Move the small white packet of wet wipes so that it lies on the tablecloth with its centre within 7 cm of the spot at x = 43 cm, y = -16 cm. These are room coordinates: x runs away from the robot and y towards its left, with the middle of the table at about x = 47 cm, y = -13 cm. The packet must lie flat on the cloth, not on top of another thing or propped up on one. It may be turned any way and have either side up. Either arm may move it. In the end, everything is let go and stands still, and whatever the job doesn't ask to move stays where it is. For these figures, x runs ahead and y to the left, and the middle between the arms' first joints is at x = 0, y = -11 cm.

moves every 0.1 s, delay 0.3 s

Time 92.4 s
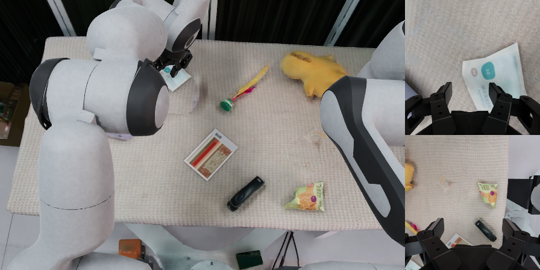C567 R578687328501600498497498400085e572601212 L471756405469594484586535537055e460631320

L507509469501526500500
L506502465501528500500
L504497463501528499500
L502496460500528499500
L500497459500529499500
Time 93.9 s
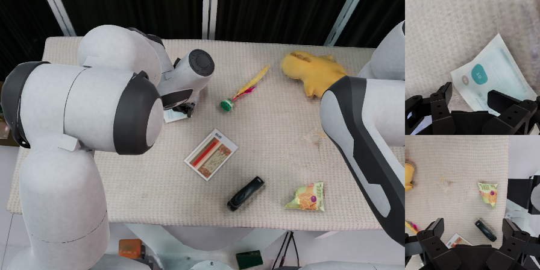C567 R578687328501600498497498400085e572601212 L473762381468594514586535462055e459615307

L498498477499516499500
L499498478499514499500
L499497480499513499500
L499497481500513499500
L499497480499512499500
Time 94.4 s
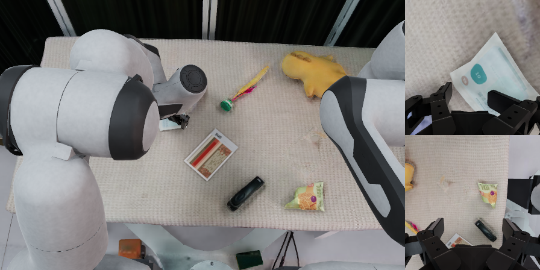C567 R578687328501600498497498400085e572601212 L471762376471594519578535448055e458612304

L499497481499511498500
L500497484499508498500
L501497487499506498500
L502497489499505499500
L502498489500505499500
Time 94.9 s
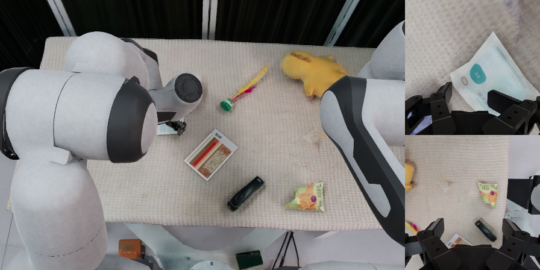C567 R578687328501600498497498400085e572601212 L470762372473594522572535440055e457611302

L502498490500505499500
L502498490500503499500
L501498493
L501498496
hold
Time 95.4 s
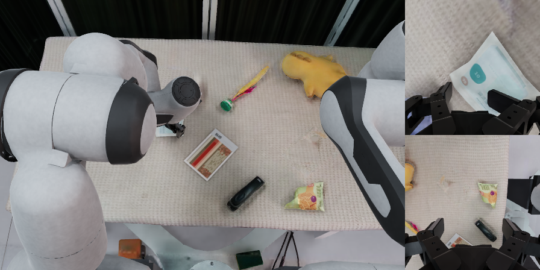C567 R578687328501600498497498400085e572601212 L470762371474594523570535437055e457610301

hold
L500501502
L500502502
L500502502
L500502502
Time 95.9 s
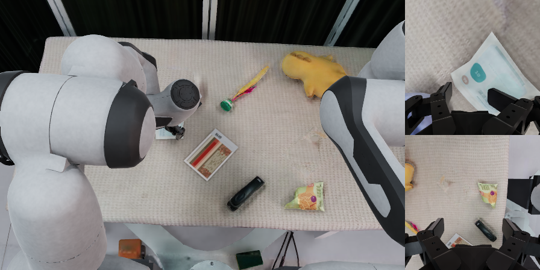C567 R578687328501600498497498400085e572601212 L470761369475594523569534436055e457609300

L500502502
L500502502
L500502502
L500502502
L498502495500503500500
L495502488499507500500
L492502478499511500500
L489502468499513500500
L488500462499514500500
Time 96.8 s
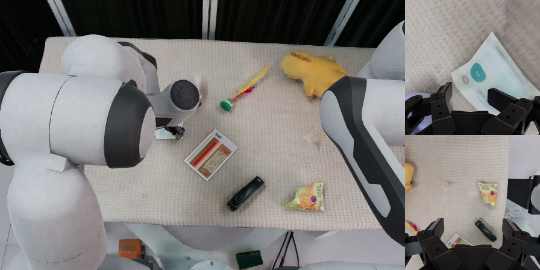C567 R578687328501600498497498400085e572601212 L470761369475594524568535436055e457609300

L488496459499514500500
L489495458499515500500
L490494457499515501500
L492495457499515501500
L493495458500515501500
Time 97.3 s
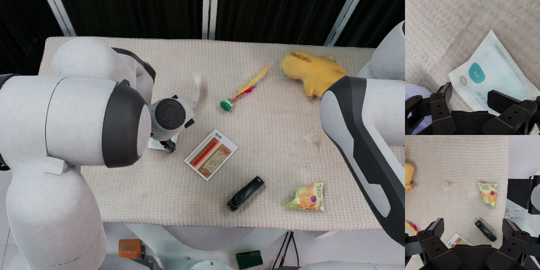C567 R578687328501600498497498400085e572601212 L466763360480594528555534424055e456608298

L496495458500514500500
L498494459500514500500
L500494461500512500500
L502494462501510500500
L502490471501506501500
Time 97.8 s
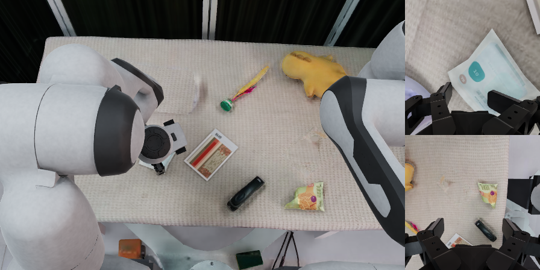C567 R578687328501600498497498400085e572601212 L464763345486594531539534414055e454605294

L502486479502503501500
L500475490503501502500
L499466498503501502500
L498454502503501502500
L497445503503501501500
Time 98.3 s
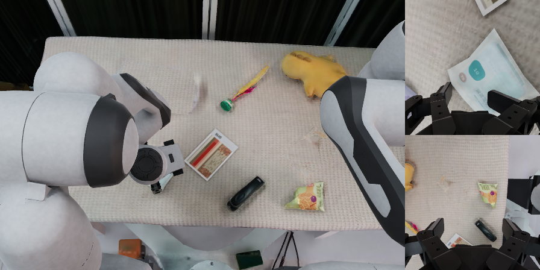C567 R578687328501600498497498400085e572601212 L464762333490595530531531410055e453602289

L498451499498505500500
L499459494493509500500
L499470488487512500500
L498477485483515499500e486490441
L498481483479517499500e482493449
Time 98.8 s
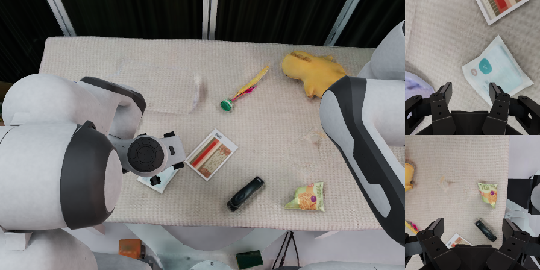C567 R578687328501600498497498400085e572601212 L465751334490595528530530409055e450597276

L499482480476519498500e478495455
L501483476473521498500e476497462
L506483472471522496500e476498469
L510484470470522494500e479499479
L513484474471521493500
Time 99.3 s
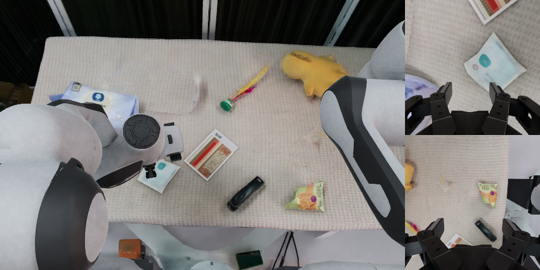C567 R578687328501600498497498400085e572601212 L464745335491598517521518404055e448594264

L513485482475519493500
L510488489478517495500
L508491491479516496500
L506495492479515496500
L505499496484511497500
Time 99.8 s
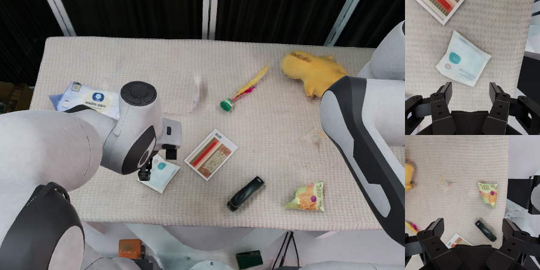C567 R578687328501600498497498400085e572601212 L465742326494599486498486401055e443594260

L504502500489507498500
L504503501494504499500
L504503500495503498500
L505501499496502498500
L505500499496502497500
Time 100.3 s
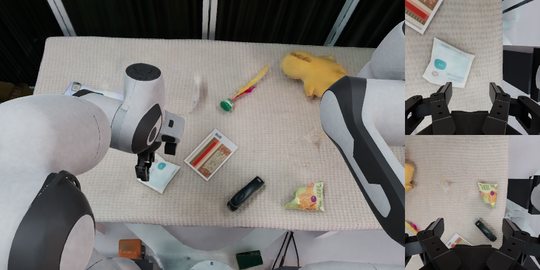C567 R578687328501600498497498400085e572601212 L466739324493595470485469406055e446594263

L504500500497502498500
L503500501
hold
hold
hold
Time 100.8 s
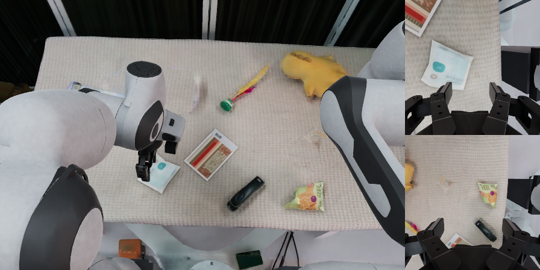C567 R578687328501600498497498400085e572601212 L467740323494594467483466407055e447594265

hold
hold
hold
L500508496500507500500
L499517493500514500500
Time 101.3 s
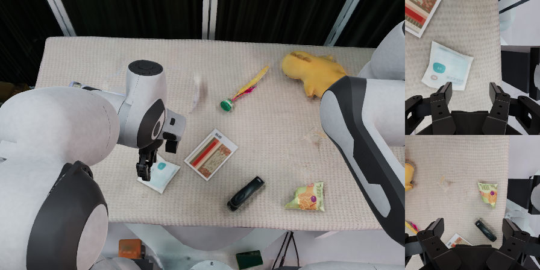C567 R578687328501600498497498400085e572601212 L467740324494594466483465408055e449594266

L498529492501519500500
L496540492501522501500
L495543493502517501500
L495541493501510502500
L497535495501505501500
L498529497
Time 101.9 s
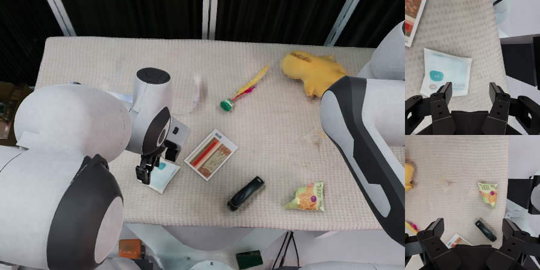C567 R578687328501600498497498400085e572601212 L467746322489594467466465413055e453595270

L500524499
L501521500
L503518498
L505517495
L509513491502503501500
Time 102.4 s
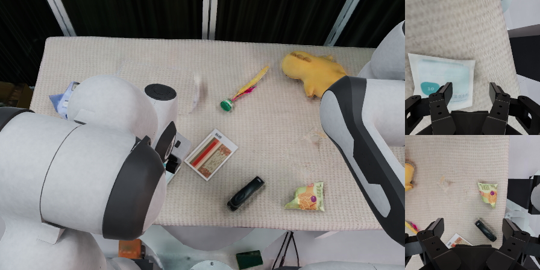C567 R578687328501600498497498400085e572601212 L467757320486593467461464415055e463599279

L514509488502505500500
L520505482502507500500
L524503478502508500500
L526503474503509500500
L527502472503508500500
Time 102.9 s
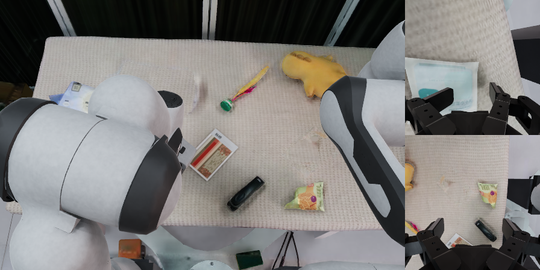C567 R578687328501600498497498400085e572601212 L470761318485593467458464417055e467601281

L527500471503508499500
L526499471503508499500
L526497472503508499500
L525496472504507499500
L518496478504505498500
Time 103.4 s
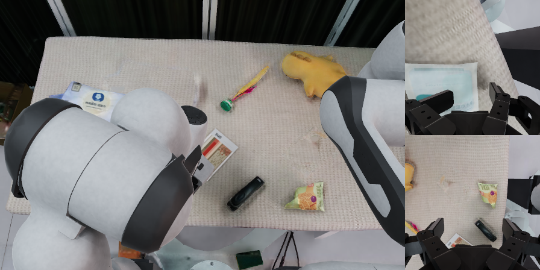C567 R578687328501600498497498400085e572601212 L480762310480593469448463423055e471601279

L516496479504504498500
L513496481503503498500
L512496482503503498500
L511496482503502498500
L509496483503501498500
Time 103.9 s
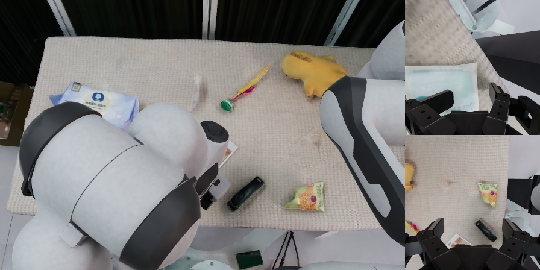C567 R578687328501600498497498400085e572601212 L488763303477593471440463429055e474601276

L508496485503500498500
L507496486503499498500
L507496486503498498500
L507496486503498499500
L505496488503498499500
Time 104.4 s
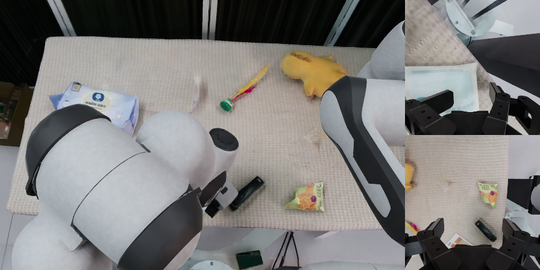C567 R578687328501600498497498400085e572601212 L492763300476593472437463432055e475601275

L502496490503498499500
L500496492503498498500
L499496493503498498500
L499496493503498498500
L499496493503498498500
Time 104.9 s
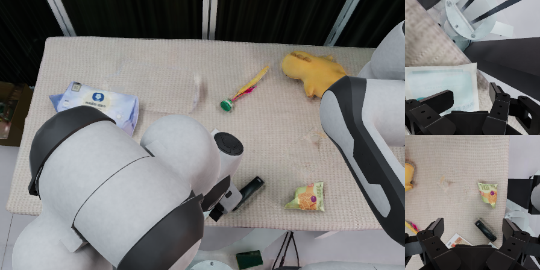C567 R578687328501600498497498400085e572601212 L494763298475593473437463432055e476601274

L499495493502498499500
L499495494
L500496498
L501497501
L501498503
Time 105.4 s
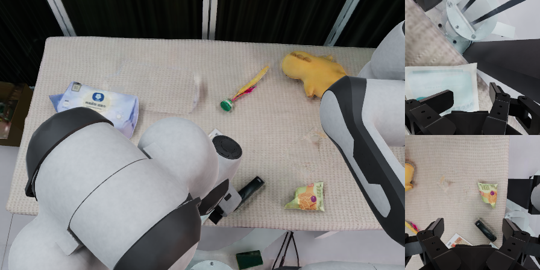C567 R578687328501600498497498400085e572601212 L494763296476594474437465430055e475600273

L500500503
L500501503
L500501503
L500501503
L500501503
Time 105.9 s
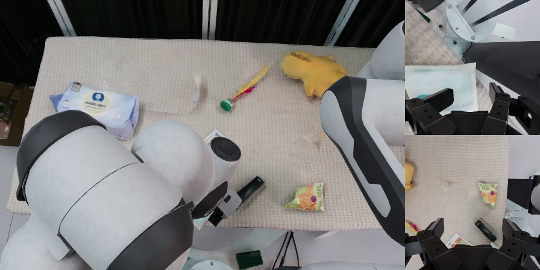C567 R578687328501600498497498400085e572601212 L494761295477594474438466430055e473599272

L500501503
L500501503
L500501503
L504501507500501500500
L508501511500502500500
L513501515500503500500
L515502516500504501500
L516503516499505501500
L516505515498506502500
L511507511498506503500
L510509510498506503500
L509509508498507503500
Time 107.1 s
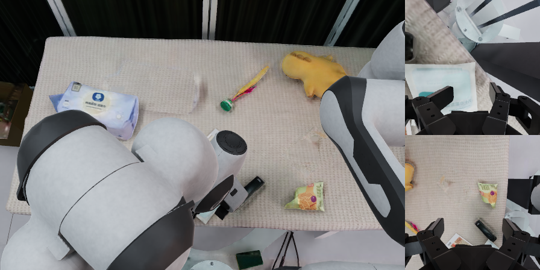C567 R578687328501600498497498400085e572601212 L500760300479595476437468429055e474599272

L508509508498507503500
L507509506498506503500
L507508506498506502500
L507508506498506502500
L507508506498506502500
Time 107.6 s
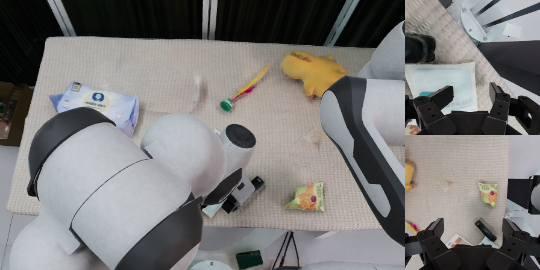C567 R578687328501600498497498400085e572601212 L503760304478595477435468431055e476601273

L506508506498506502500
L504508504498505503500
L502508502498505503500
L501508500498504503500
L500507500498504502500
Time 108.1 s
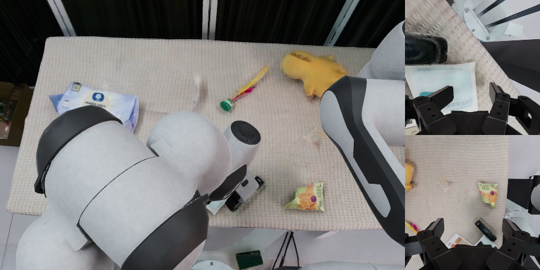C567 R578687328501600498497498400085e572601212 L506760306478595477434468432055e477601274

L500507499499504502500
L500507499499504502500
L500507499499504502500
L500506499499502502500
L500504499
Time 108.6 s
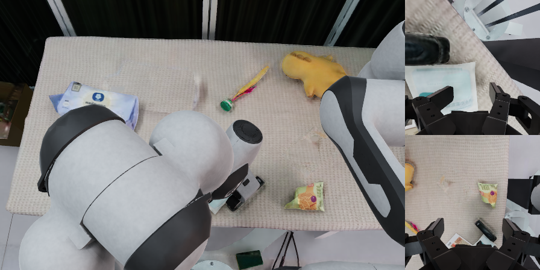C567 R578687328501600498497498400085e572601212 L506760307477595477433468433055e478602275

L500501500
hold
L501497500
L501496500
L500496500
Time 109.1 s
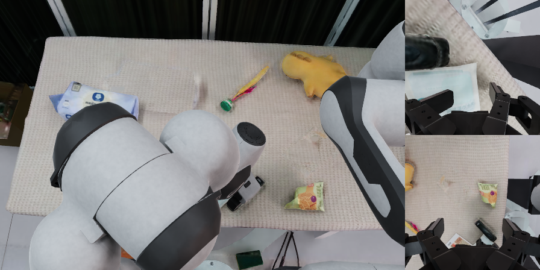C567 R578687328501600498497498400085e572601212 L506763307474594477432465435055e481604276

L500497500
L500497500
L500497500
L500497500
L504496504
L508496508
L512496513
L515496516
L516498519
L516500520
L515504520
L515507521
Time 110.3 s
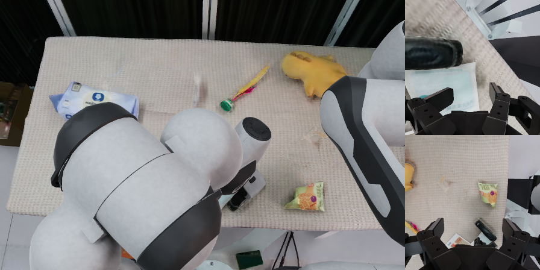C567 R578687328501600498497498400085e572601212 L510761310475594477432466435055e481604276

L515510522
L515513523
L517514525
L518515526
L521515528
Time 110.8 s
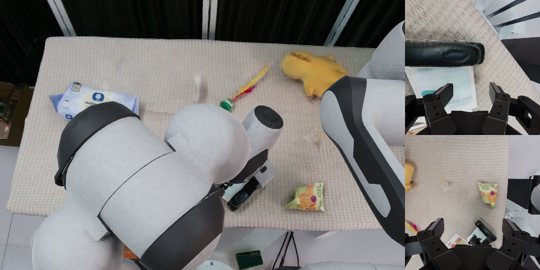C567 R578687328501600498497498400085e572601212 L517757315476594478431467435055e482605277

L523515529
L526515530
L527515531
L529515531
L530516531
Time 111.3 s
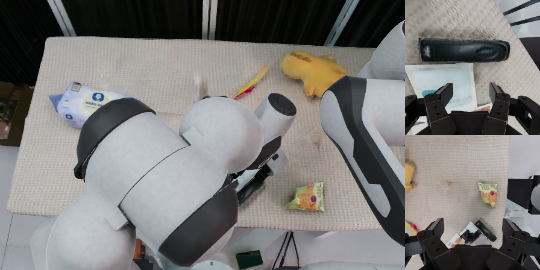C567 R578687328501600498497498400085e572601212 L524757324475594478431467435055e487608280

L530516531
L530517531
L522518522
L519518521
L516518520
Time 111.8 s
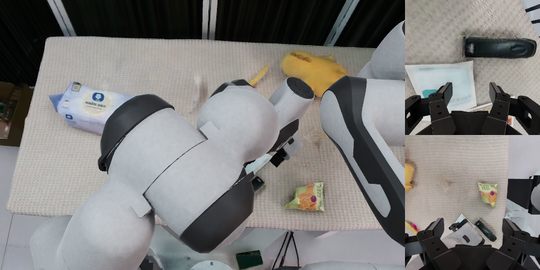C567 R578687328501600498497498400085e572601212 L534757334475594479432467435055e492614284

L513517517
L510516517
L507516516497500499500
L505516515497500499500
L504516513
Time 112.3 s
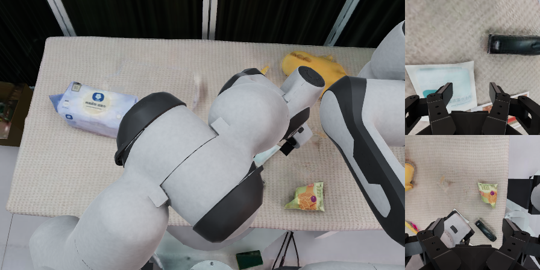C567 R578687328501600498497498400085e572601212 L540757341474594479432467435055e496618288

L502516511
L500516510
L498516510
L497515510
L497515508
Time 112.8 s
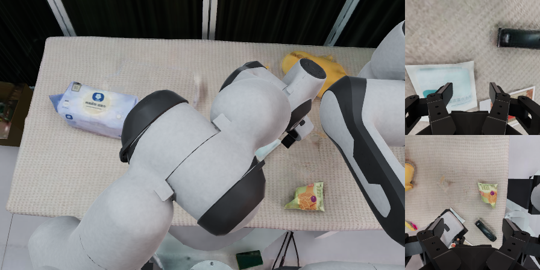C567 R578687328501600498497498400085e572601212 L541757346474594478432466435055e497621290

L498515505
L499515503
L500515502
L500515502
L500515502
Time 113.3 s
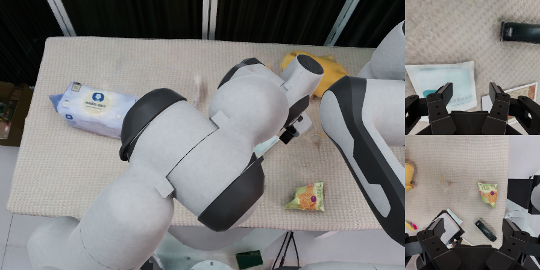C567 R578687328501600498497498400085e572601212 L540757348474594478432466435055e497621291

L500515502
L500512501
L501508501
L503502500
L504496499
L504493499
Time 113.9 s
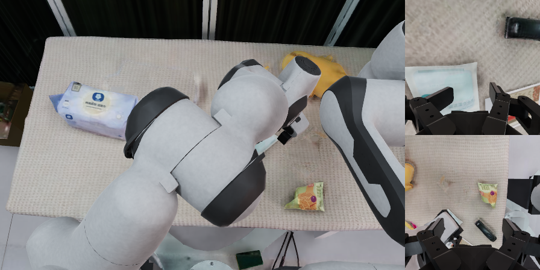C567 R578687328501600498497498400085e572601212 L539761349474594476432465436055e498624293

L503493499
L502494498
L500494497
L499495497
L498496497
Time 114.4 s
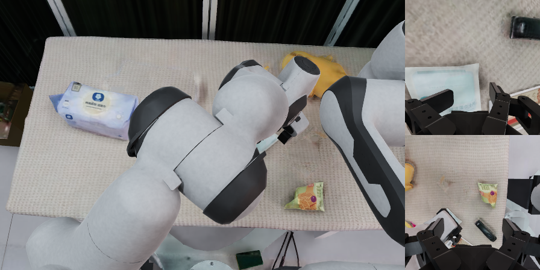C567 R578687328501600498497498400085e572601212 L540762349474594476432465436055e498625294

L497498496
L496500496
L496501495
L497502496
L498501497
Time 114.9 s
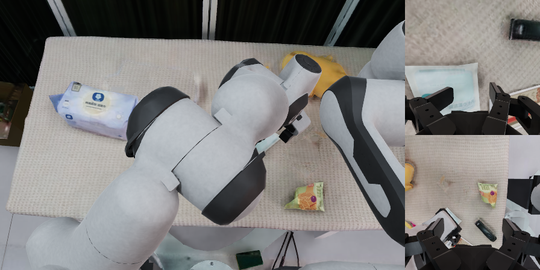C567 R578687328501600498497498400085e572601212 L541761350475594477432466435055e498624294

hold
hold
hold
hold
hold
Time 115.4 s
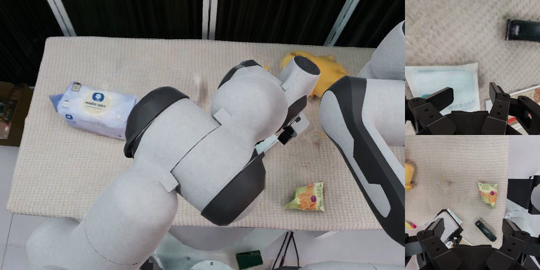C567 R578687328501600498497498400085e572601212 L540761348475594476432465436055e497624293

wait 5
L495501506
L489501511
L483501516
L477501520
L474501522
L473502522
L475501520
L478500517
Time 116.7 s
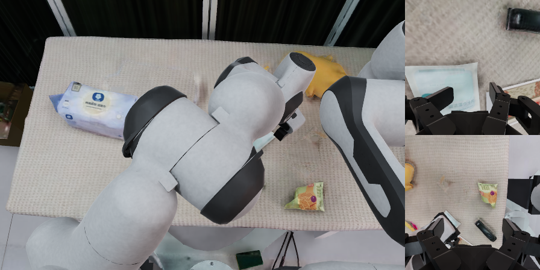C567 R578687328501600498497498400085e572601212 L537760352475594477432466435055e497624294

L485493512
L490485507
L494473504500501500530
L495462501500501501530
L494449500499501501529
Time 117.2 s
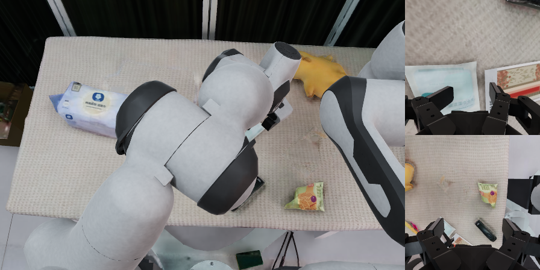C567 R578687328501600498497498400085e572601212 L530760358476594476432466435055e494623296

L492439499499501502516
L491435499499502503500
L490435500500502503500
L490454500500502503500
L490473500500501504500
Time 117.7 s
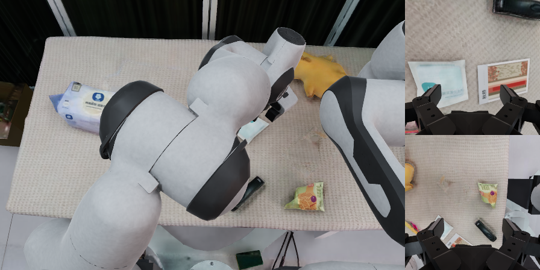C567 R578687328501600498497498400085e572601212 L531746358478595476432468435084e490617293

L490490500500501504500
L489500501500501505500
L490502501500501505500
L491501503501501505500
L494499503501500504500
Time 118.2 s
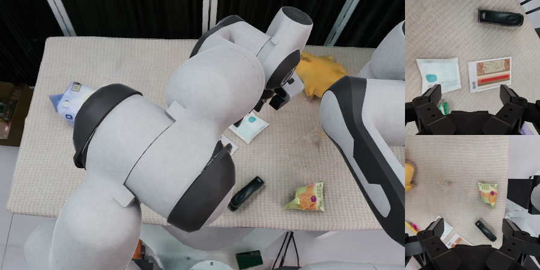C567 R578687328501600498497498400085e572601212 L531732358479595476431468435084e485611288

L497499503
L499499503
L500499502
L501499502
L502499502
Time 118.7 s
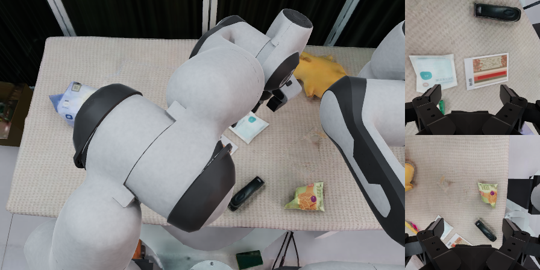C567 R578687328501600498497498400085e572601212 L529732358475594476431466436084e485611288

L502499502
L502500502
L502500502
L501501501
L501502501
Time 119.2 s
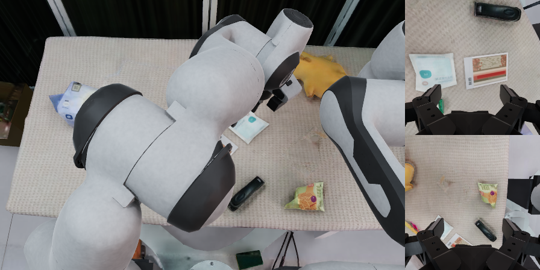C567 R578687328501600498497498400085e572601212 L528732358475594477432466435084e485611288

L501502501
L500502501
hold
hold
hold
hold
